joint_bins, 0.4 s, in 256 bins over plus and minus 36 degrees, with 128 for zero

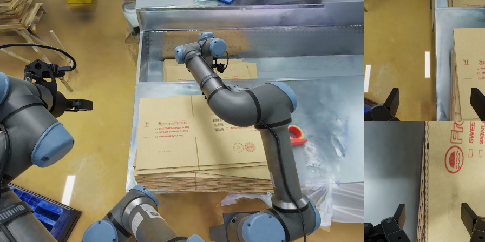R joints -73 -144 -48 -111 98 101, 666 -157 163, -56 -2 -83, -82 -3 56, 71. L joints -44 -53 -111 -84 71 41, 373 326 518, 47 1 -88, 1 -100 0, 87. Camera 10 2 1047, 49 -2 -87, -4 -100 0

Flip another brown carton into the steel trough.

128 129 124 129 129 128 173 128 128 128 128 128 128 255
